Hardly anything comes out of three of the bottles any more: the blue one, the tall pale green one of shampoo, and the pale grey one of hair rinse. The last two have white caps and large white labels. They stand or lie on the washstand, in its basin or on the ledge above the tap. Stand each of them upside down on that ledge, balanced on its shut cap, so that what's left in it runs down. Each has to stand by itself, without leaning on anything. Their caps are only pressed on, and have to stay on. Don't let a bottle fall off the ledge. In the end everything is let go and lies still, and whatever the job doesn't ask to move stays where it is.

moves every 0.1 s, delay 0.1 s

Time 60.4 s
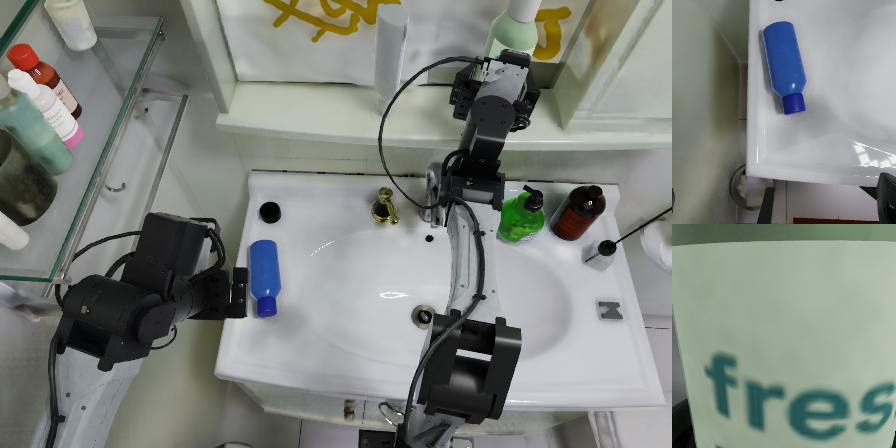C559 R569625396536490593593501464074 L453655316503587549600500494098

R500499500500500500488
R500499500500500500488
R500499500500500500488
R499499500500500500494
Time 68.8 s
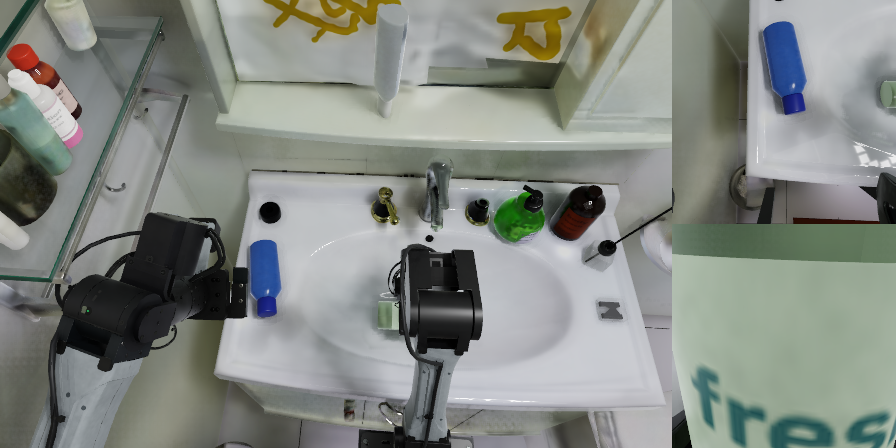C559 R543760336511599510493511401067 L453655316503587549600500494098

R501498503
R500498501
hold
hold
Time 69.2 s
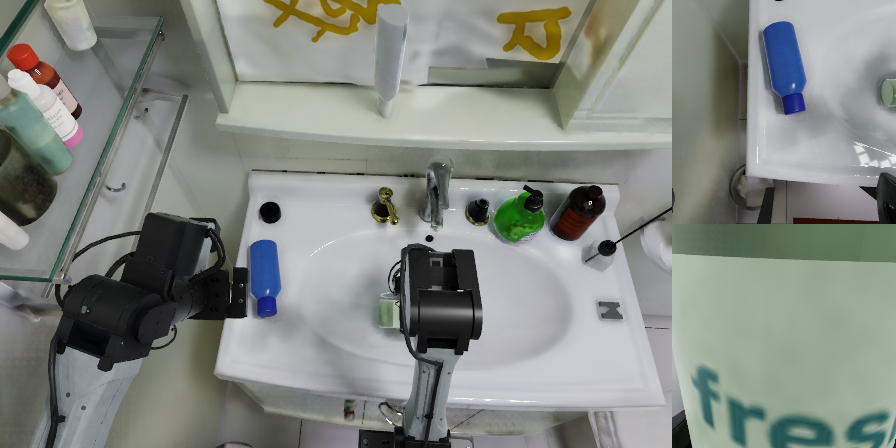C559 R543759337512599511493512401067 L453655316503587549600500494098

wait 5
R500499501500500501532
R500499501500500501532
R499499499500500501518
R499500498
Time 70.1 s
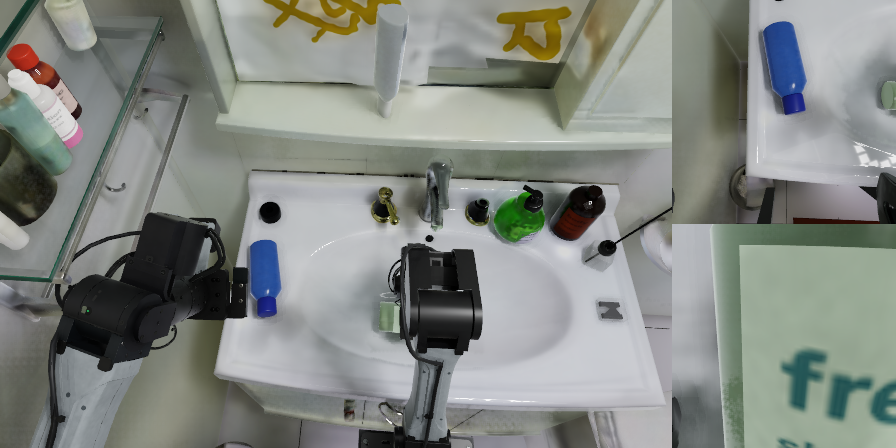C559 R543759338512599511493512401097 L453655316503587549600500494098

R499500498
R499500498
R498476495499500503500
R497453493498499505500
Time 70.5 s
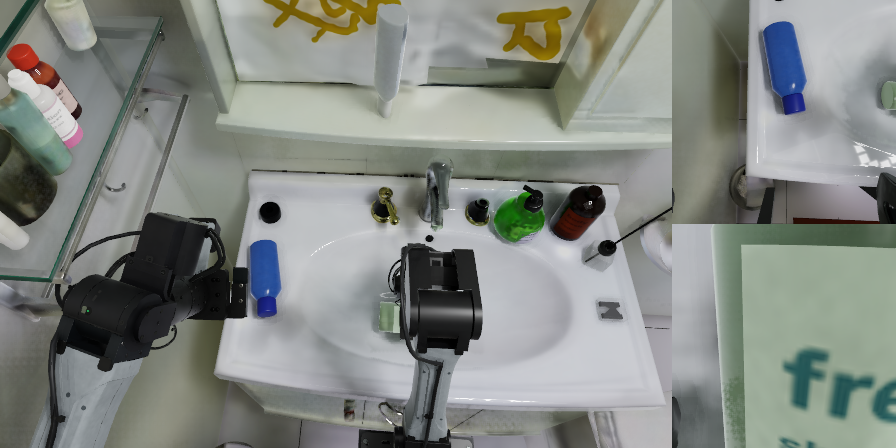C559 R543758336512599509493510401097 L453655316503587549600500494098

R505446498501499512500
R512453505502498519500
R516470500501496525500
R513480500503493528500
